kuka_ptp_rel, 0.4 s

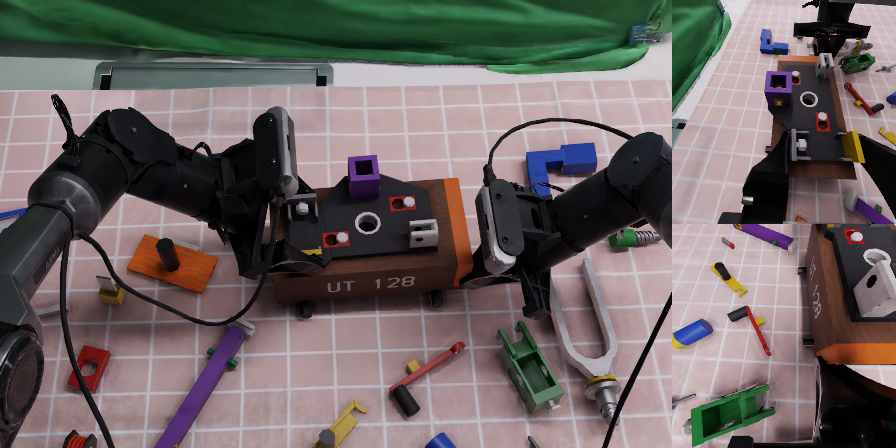R joints 4 128 -90 44 65 -113, 411 -118 33, -7 62 -78, 99 10 0, 7. L joints -12 122 -91 -53 59 98, 433 57 91, 8 -72 -69, -99 -12 0, 71. Camera -1 14 861, 49 1 -87, 3 -100 0

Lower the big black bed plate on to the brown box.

R: PTP_REL {A1 -0.33, A2 0.11, A3 -0.23, A4 0.05, A5 -0.16, A6 -0.17}
R: GRIP(20.3)
L: PTP_REL {A1 0.41, A2 0.07, A3 -1.06, A4 1.30, A5 0.56, A6 -0.77}
L: GRIP(64.6)
